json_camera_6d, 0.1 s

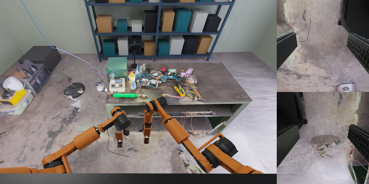R 51 300 872, -1 69 72, 6 -72 69, 72. L -107 316 855, -1 69 73, 1 73 -69, 73. Base. Camera 935, 0 -69 -72
{"right": {"position": [0.051, 0.300, 0.872], "rotation": [-0.998, -0.049, 0.039, 0.062, -0.719, 0.692], "gripper": 0.072}, "left": {"position": [-0.107, 0.316, 0.855], "rotation": [1.000, -0.002, 0.010, 0.009, 0.726, -0.688], "gripper": 0.073}, "base": [0.000, 0.000, 0.000]}

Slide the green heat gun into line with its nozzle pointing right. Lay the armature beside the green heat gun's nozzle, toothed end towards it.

{"right": {"position": [0.051, 0.300, 0.872], "rotation": [-0.998, -0.050, 0.040, 0.063, -0.719, 0.692], "gripper": 0.072}, "left": {"position": [-0.107, 0.316, 0.855], "rotation": [1.000, -0.003, 0.011, 0.009, 0.726, -0.688], "gripper": 0.073}, "base": [0.010, 0.000, 0.000]}
